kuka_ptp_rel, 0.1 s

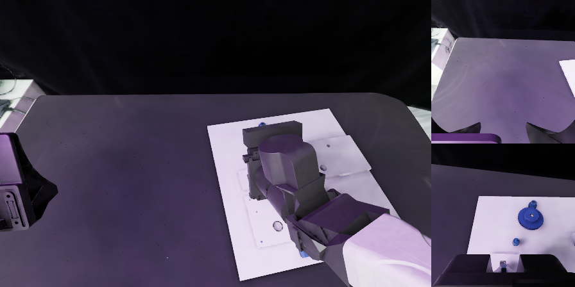R joints 24 98 54 3 12 11, 407 -103 50, 77 10 -63, 13 -99 0, 6. L joints 1 71 71 -42 -1 1, 332 256 214, 74 2 -68, 1 -100 -2, 73. Camera 215 6 491, 55 -5 -84, -8 -100 1

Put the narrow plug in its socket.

R: PTP_REL {A1 0.06, A2 -0.03, A3 -0.18, A4 0.17, A5 0.69, A6 0.48}
R: GRIP(0.0)
L: GRIP(73.9)
